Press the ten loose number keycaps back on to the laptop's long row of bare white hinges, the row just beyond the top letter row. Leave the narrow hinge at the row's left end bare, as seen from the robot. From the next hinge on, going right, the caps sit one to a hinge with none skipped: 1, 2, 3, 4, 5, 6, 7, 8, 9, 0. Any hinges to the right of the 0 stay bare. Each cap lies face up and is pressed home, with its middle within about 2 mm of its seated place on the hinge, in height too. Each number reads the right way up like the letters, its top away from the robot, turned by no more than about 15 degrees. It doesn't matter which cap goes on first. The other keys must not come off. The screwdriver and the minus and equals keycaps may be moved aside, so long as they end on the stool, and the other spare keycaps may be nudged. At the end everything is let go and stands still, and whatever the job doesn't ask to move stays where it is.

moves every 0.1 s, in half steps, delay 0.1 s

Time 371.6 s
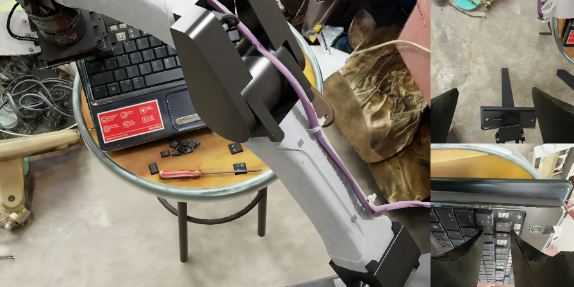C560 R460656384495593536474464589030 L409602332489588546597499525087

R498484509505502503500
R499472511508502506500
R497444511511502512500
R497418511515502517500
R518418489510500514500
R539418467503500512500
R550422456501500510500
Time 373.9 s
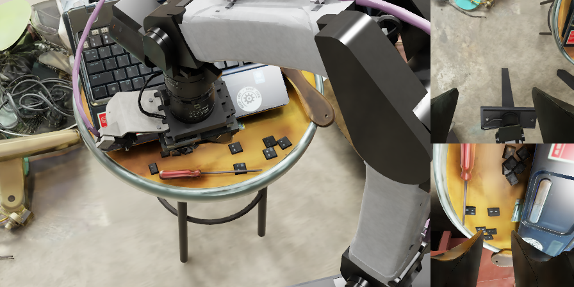C560 R504667350502600505472496596031 L409602332489588546597499525087

R505496503503496510500
R497498511505496511500
R497502511504498509500
R496502509504496507500
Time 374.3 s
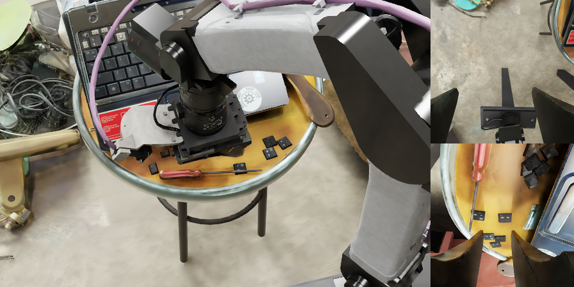C560 R507671348501600501471499596031 L409602332489588546597499525087

R495494512503498505500
R492494517503498505500
R489494521505498505500
R486496524506498507500
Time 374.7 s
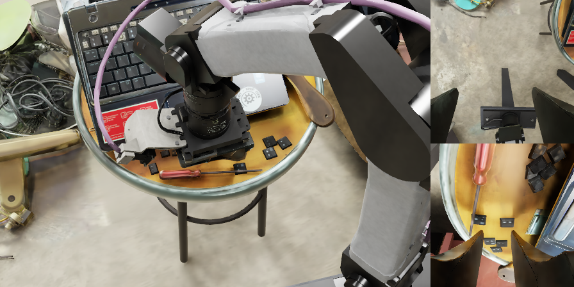C560 R508674348501600500470500596031 L409602332489588546597499525087

R486494526508498506500
R486490526508498506500
R484488527507498504500
R484484525508498506500
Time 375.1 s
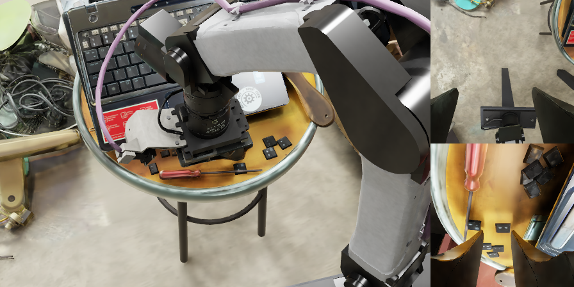C560 R508676350501600499470501595031 L409602332489588546597499525087

R484480525508498506500
R482476527510500508500
R482476525510500508500
R482476525510500508500
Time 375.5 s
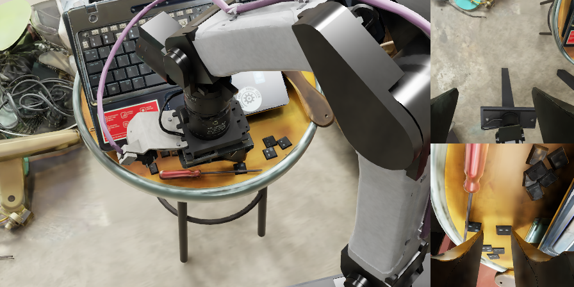C560 R508677350501600498470502595031 L409602332489588546597499525087

R480476526510500508500
R481476524510500508500
R486480518508500506500
R494486510505500503500
R496488507
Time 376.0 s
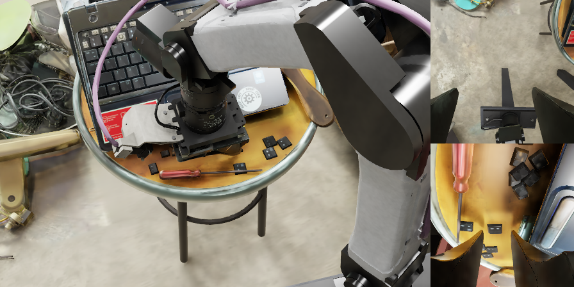C560 R506675352499600501470499595031 L409602332489588546597499525087

R497490505
R499492502
R501494502
hold
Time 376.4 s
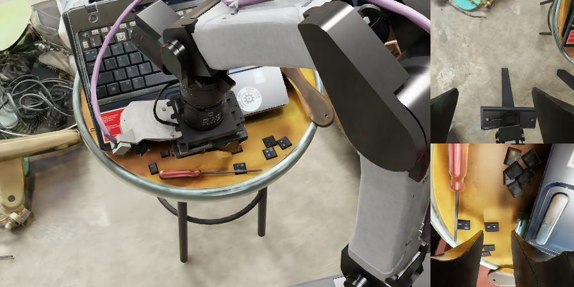C560 R505674353498600502470497595031 L409602332489588546597499525087

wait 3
R503508497498500499500
R505514495495500497500
R506520492494500493500
R507520494494500493500
R508524492492500492500
R510530489490500492500
R510532489492500492500
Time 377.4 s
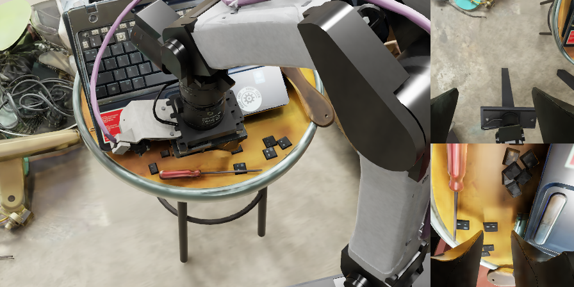C560 R505675353498600502470498595031 L409602332489588546597499525087

R510528489492500492500
R512526489492500492500
R510524489492500492500
R510524489492500494500
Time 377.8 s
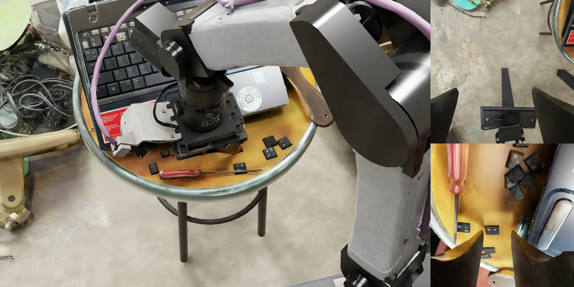C560 R506676352499600501470499595031 L409602332489588546597499525087

R508522492494500493493
R508520492494500493493
R510520489492500494491
R508522490492500494495
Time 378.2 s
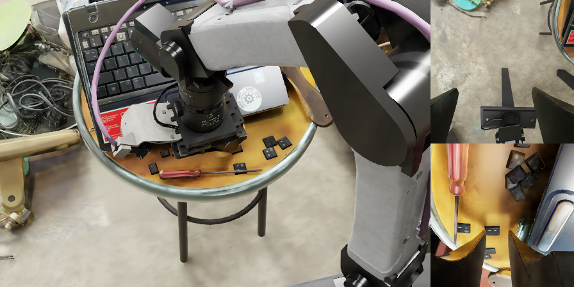C560 R506676352500600500470500595024 L409602332489588546597499525087

R506518492495500495487
R505510495497500497489
R505510495497500497493
R505510495
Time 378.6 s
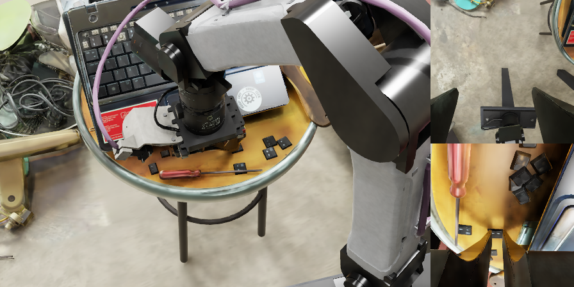C560 R507677352502600499470502595011 L409602332489588546597499525087

R505510495
R504510493
R504510493
R504510493
R504510493
R505510495
R503504497498500499522
R500500500500500500522
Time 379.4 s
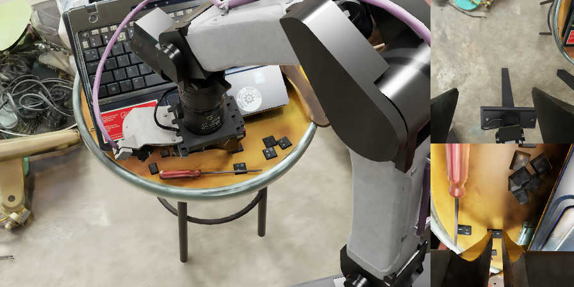C560 R507677352502600499470501595014 L409602332489588546597499525087

R501502498500500500514
hold
R498494499501500502500
R496486501503500505500
R497480503506500507500
R499472504507498511500
R499472504507498511500
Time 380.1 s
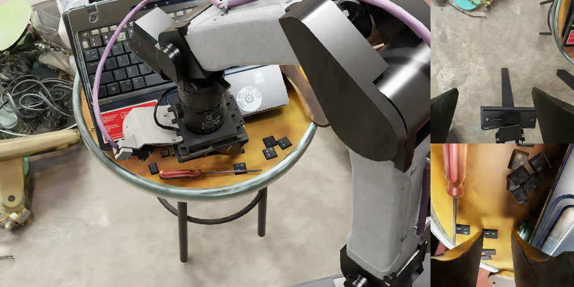C560 R507677352502600500469501595031 L409602332489588546597499525087

R501476502506498509500
R501484496503500505500
R500490494
R500490494
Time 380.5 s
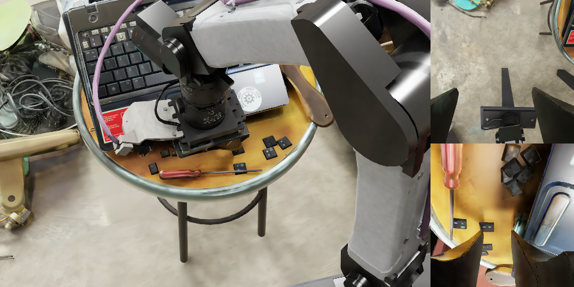C560 R506675354500600502469498595031 L409602332489588546597499525087

R500488494
R499490496
R499494496
R499500496
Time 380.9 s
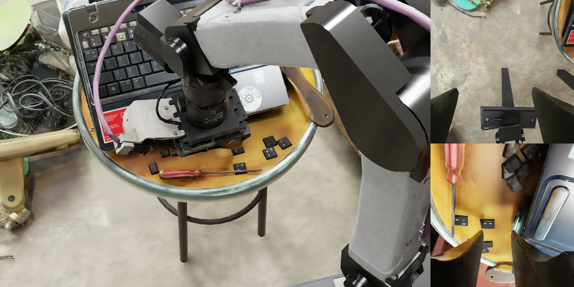C560 R507674353499600503469497595031 L409602332489588546597499525087

hold
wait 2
R501508498498500499500
R505516495495500497500
R507522494493500496500
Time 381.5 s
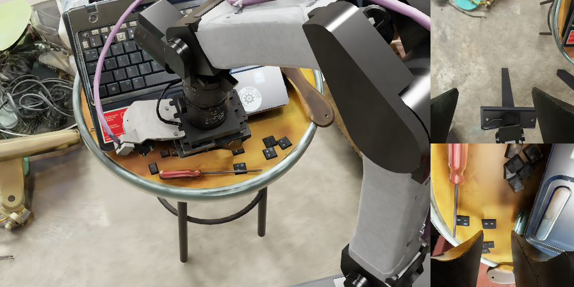C560 R507674353499600503469497595031 L409602332489588546597499525087

R507520494495500495500
R507524494492500494500
R510528491492500492500
R510532491489500490500
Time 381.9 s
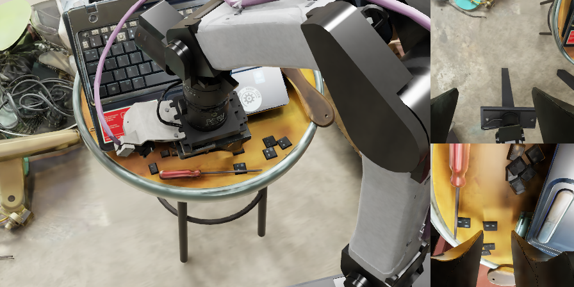C560 R507675352499600502469498595031 L409602332489588546597499525087

R511528493492500492500
R509524494492500492500
R507518496494500493500
R507518496494500493500
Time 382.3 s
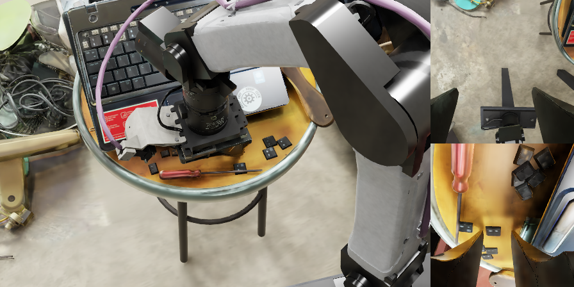C560 R507677352501600499469501595031 L409602332489588546597499525087

R505516497495500495500
R505514497495500495493
R505514497495500495493
R505514497497500495490
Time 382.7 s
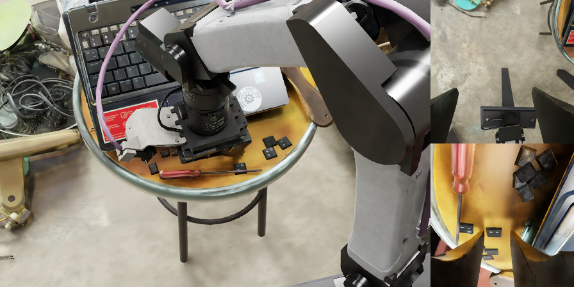C560 R508677351501600499469502595027 L409602332489588546597499525087

R506512498497500495494
R505510497497500495486
R505510497497500497490
R503510497495500497494
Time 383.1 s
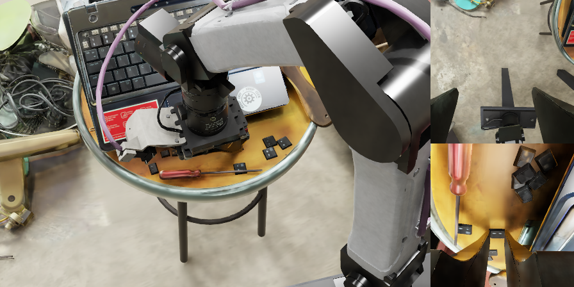C560 R508678352502600499469501595016 L409602332489588546597499525087

R505510495495500497495
R503510495497500497495
R503510495497500497504
R505510495
R505510495
R505510495
R505510495
R502502499499500498500
R499494502502500501500
R495482505505500505500
R492472508508500508500
R481436515513500509500
R469398523517502510500
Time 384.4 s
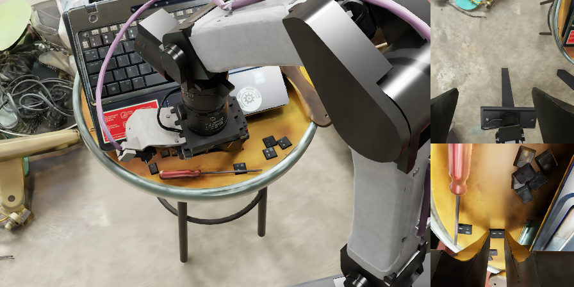C560 R508677352502600499469502595015 L409602332489588546597499525087

R442378546526502512500
R420374566533504514500
R415390572534504512500
R418404573531506508500
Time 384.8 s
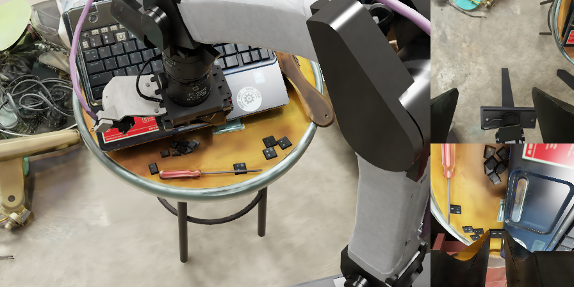C560 R499662358497600507469493595015 L409602332489588546597499525087

R425428567528506503500
R431440561523506502500
R441448553521506503500
R442450555522506505500
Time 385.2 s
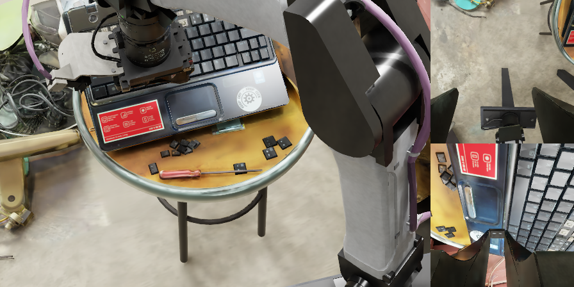C560 R486652369494598518471481594015 L409602332489588546597499525087

R439450557524506504500
R439454553521504503500
R439462553521504503500
R442470548521504503500
